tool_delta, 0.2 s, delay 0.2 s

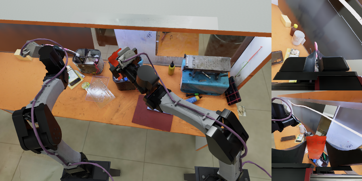R -124 533 432, -63 -18 75, 77 -15 62, 72. L -452 590 563, -54 8 84, 62 -63 46, 6. Camera 854, -8 89 46, 100 8 0

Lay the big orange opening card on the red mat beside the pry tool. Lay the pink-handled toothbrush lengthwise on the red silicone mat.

R487482474514471494458 L498499500501500500494
